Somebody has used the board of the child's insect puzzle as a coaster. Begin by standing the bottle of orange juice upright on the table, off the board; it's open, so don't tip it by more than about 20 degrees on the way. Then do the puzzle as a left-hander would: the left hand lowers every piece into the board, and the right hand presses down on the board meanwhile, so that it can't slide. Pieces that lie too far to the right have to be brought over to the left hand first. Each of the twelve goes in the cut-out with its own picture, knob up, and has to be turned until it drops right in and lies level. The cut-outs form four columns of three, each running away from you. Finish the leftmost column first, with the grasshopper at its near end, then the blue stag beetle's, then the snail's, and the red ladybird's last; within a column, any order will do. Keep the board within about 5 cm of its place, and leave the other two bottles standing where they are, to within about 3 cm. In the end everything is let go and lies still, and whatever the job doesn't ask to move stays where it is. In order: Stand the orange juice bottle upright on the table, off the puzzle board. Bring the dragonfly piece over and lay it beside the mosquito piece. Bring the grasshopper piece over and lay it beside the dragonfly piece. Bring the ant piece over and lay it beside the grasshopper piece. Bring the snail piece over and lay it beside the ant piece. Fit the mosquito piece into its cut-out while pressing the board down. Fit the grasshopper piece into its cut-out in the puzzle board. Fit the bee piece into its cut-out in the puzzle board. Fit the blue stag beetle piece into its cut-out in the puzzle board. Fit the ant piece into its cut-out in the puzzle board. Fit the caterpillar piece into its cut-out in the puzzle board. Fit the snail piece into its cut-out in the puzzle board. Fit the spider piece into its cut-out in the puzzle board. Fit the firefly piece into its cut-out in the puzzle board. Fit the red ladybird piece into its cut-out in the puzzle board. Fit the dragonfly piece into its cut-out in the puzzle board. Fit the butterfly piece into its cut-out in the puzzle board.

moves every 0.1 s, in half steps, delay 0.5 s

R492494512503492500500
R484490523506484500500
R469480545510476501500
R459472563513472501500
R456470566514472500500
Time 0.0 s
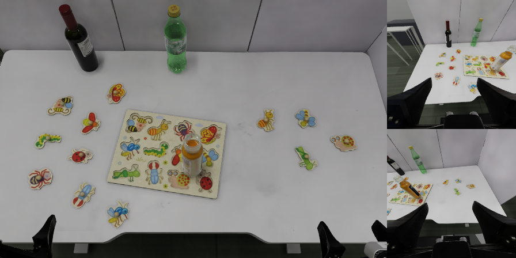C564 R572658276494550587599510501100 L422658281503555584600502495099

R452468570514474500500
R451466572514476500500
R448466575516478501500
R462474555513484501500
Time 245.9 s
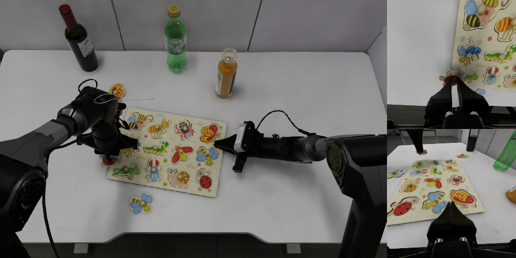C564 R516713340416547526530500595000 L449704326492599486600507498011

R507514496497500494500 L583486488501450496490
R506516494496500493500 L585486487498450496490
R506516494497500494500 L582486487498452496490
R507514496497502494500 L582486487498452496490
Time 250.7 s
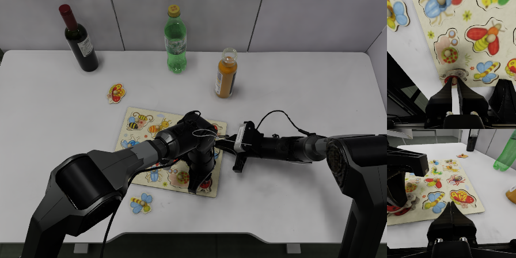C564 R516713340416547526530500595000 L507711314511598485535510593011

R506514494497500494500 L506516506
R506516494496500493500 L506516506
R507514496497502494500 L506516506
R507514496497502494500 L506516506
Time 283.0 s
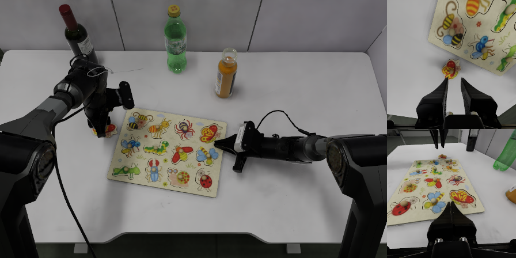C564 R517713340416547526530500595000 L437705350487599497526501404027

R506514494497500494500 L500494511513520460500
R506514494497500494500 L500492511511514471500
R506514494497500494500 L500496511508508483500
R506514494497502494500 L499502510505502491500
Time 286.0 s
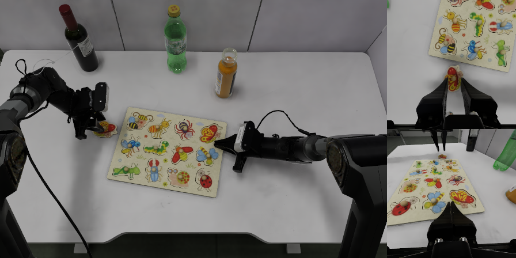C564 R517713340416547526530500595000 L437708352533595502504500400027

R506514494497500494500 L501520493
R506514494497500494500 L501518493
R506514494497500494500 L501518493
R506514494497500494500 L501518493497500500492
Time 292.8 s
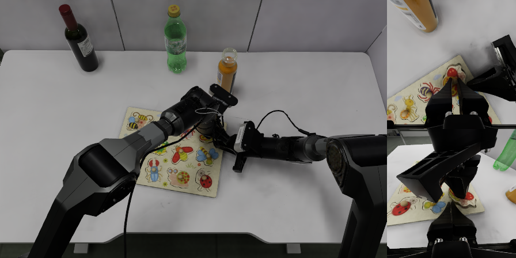C564 R517713340416547526530500595000 L513711348514598517575501433011

R506516494497500494500 L500520500
R506514494497500494500 L500520500496500504490
R506514494497500494500 L500520500
R506514494497500494500 L500516500
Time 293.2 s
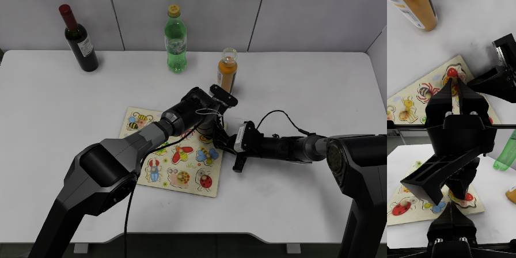C564 R517713340416547526530500595000 L513712348514598517575501433011

R506514494497500494500 L499510499497500503490
R506514494497500494500 L500506500501500499490
R506514494497500494500 L501502501506500494490
R506516494497500494500 L501506501510500490490
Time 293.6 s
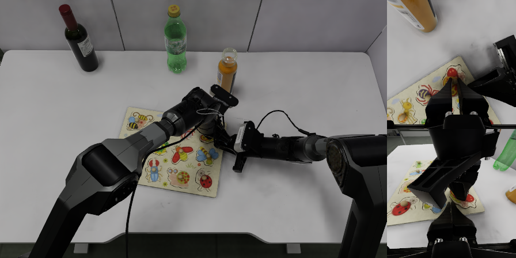C564 R517713340416547526530500595000 L514712349514598517575501433011

R506514494497500494500 L501508501511500488490
R506514494497502494500 L501508501511500488490
R506516494497500494500 L500508503511500488490
R506516494497500494500 L500508503507500490490
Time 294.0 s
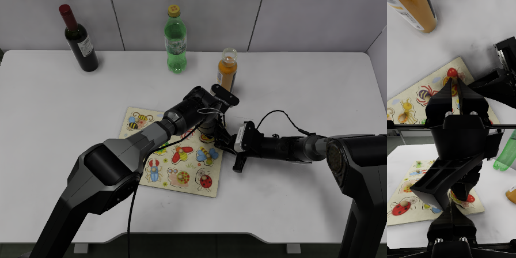C564 R517713340416547526530500595000 L514712349514598517575501433011

R506514494497500494500 L501506501503500494490
R506514494497500494500 L500504503
R506516494497500494500 L500504503
R506514494497500494500 L500504503
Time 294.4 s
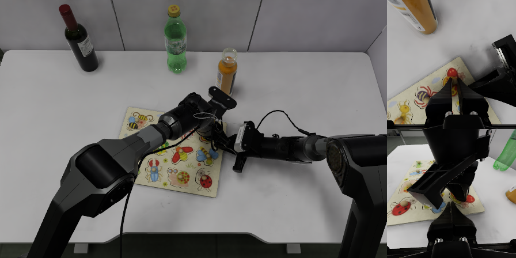C564 R517713340416547526530500595000 L514713349519596522574500433011

R506514494497500494500 L500504503
R506516494496500493500 L500504503
R506514494497500494500 L499504501
R506514494497500494500
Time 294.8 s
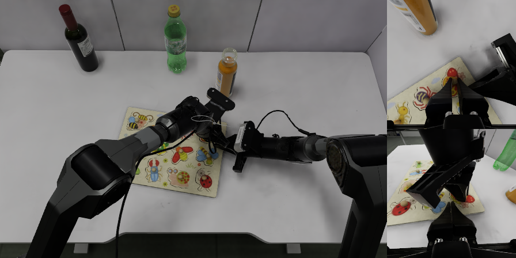C564 R517713340416547526530500595000 L514713349521595524574500433011

R506514494497500494500
R506514494497500494500
R506514494497500494500
R506514494497500494500
R506514494497500494500 L500502500500498500517
R506514494497500494500 L500502500500498500517
R506514494497500494500 L500494500500500500514
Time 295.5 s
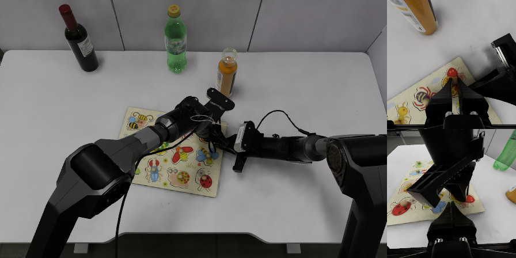C564 R517713340416547526530500595000 L514713349522595524574500433011

R506516494496500493500 L494486494
R506514494497500494500 L493472493
R506514494497500494500 L493456493
R506514494497500494500 L490428493
R506514494497500494500 L490408493
R506514494497500494500 L490420493
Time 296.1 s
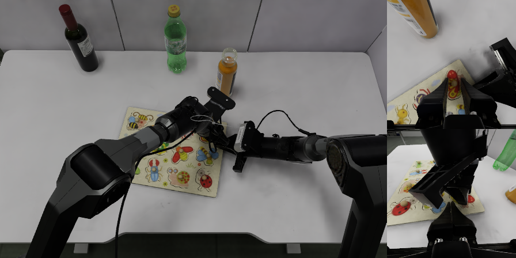C564 R517713340416547527530500595000 L515713350524594526574500433027

R503506494497500494500 L470428482494498506540
R501498496497500494500 L448436473492496509540
R501494496497500494500 L446446470492496509540
R501490496497500494500 L431466465490494510539
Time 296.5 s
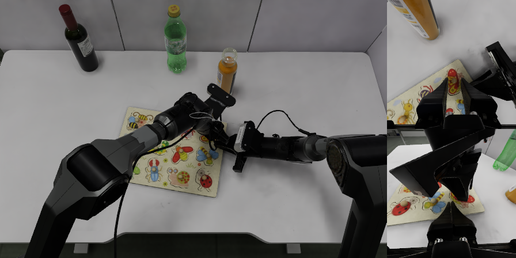C564 R517713340416547527530500595000 L514707350523594525574500433027

R501484496 L420486460488492513527
R501478496 L410498453485490513511
R498478496 L430498464488492510500
R497472494 L430496464488492510500
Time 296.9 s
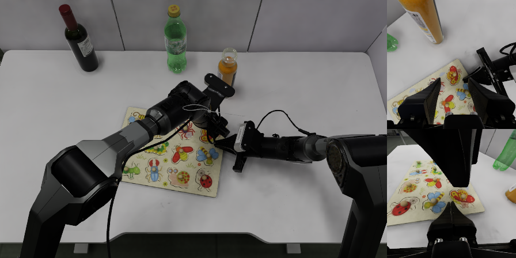C564 R517713340416548527530500595000 L511696348522594525575500434066

R494466494 L424496461488492510500
R493458493 L414498454486490512500
R491460495503496506500 L433498463489492509500
R489446495504496507500 L433498463489492509500
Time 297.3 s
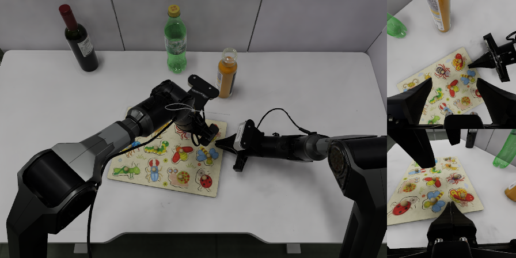C564 R518713340418551526532502595000 L500693343517596521578500437098

R486436495506494508500 L434498462489492509500
R486430495506494508500 L433498461488492510500
R481430493506494511500 L440498465489492509500
R481434493506494511500 L450498469489494509500
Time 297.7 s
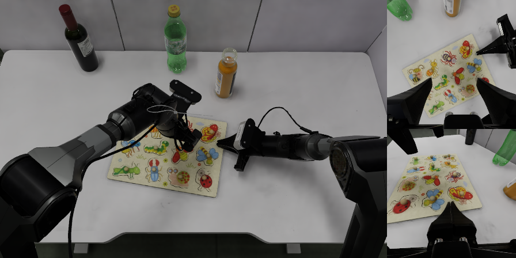C564 R519713340420554526532502595000 L489693338513598517581500441098

R481438493506494511540 L458498471490494507500
R481442493506492511540 L464498474492494506500
R480444492506492511540 L467496477492496506500
R480446492506492511540 L470496480492496506500
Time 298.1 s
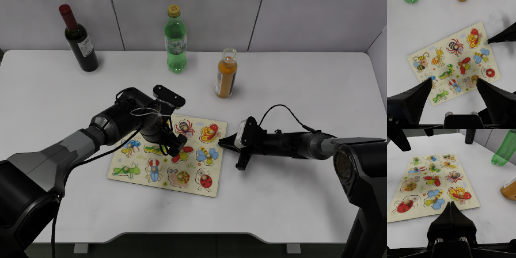C564 R520711340421556526533502594000 L480693334509599514583500444098

R480444495507494513540 L473496479492496506500
R480444495507494513540 L474498478492496506500
R480444495507492513524 L474498478493496504500
R480448495506492511509 L478498479493498504500
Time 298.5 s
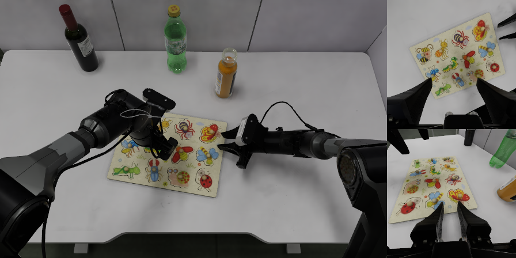C564 R520708340422556526533502594037 L474693332507599512585500447098

R479450493506492511500 L484496485493498504500
R480450495507492513500 L490496488494500503500
R480450498509492511500 L490496488494500503500
R479450496509492511500 L491496486
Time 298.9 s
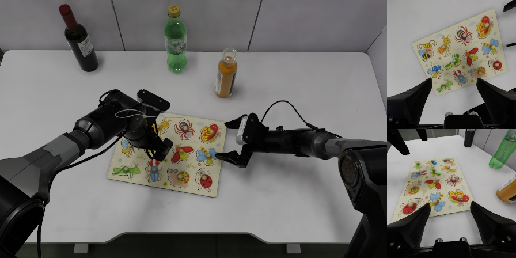C564 R520706340421556527533502594094 L471693330506599511586500449098

R479450496509492511500 L491496486494500503500
R482458496507494513500 L493496490
R487472496504496510500 L494498492
R490486496503496506500 L497500497
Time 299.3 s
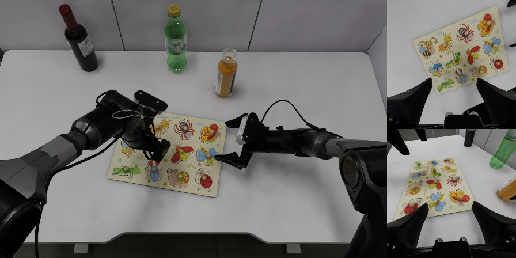C564 R520706340421556526533503594099 L470693330506599510586500449098

R496494499
hold
hold
hold
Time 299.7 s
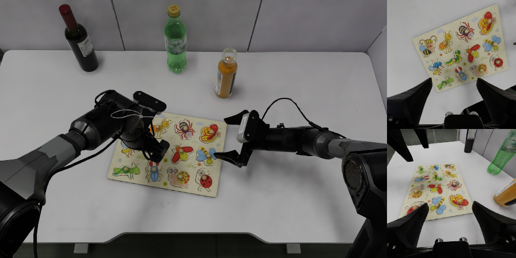C564 R518701340419553526532501595099 L469692329505600508586500450098

hold
hold
hold
hold
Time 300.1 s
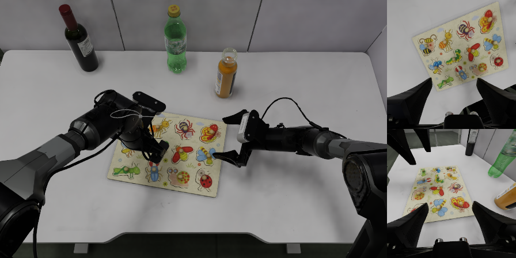C564 R518700339418551525530501595099 L469692328505600508586500450098

hold
hold
hold
hold
hold
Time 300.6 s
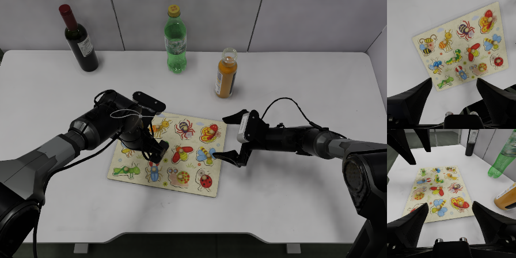C564 R518700339418551526530501595099 L469692328505600508586500450098

hold
hold
hold
hold
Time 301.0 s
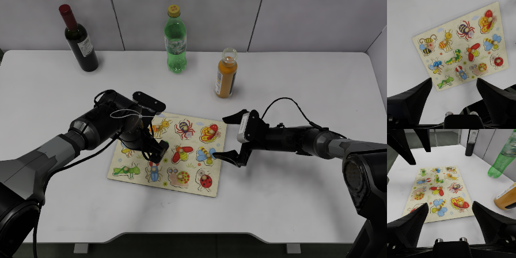C564 R518700339418551526530501595099 L469692328505600508586500450098

done
